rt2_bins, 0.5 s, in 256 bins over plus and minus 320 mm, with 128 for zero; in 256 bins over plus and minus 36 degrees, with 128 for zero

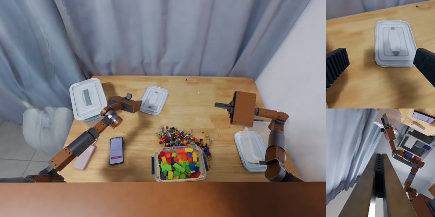R 500 -263 312, 22 97 0, -89 20 -42, 0. L 649 183 156, 71 -25 -66, -33 -94 1, 88. Base. Camera 64 -2 920, 57 0 -82, 0 -100 0

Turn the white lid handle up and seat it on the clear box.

0 128 128 128 128 128 128 255 146 123 127 134 143 132 0 128 128 128
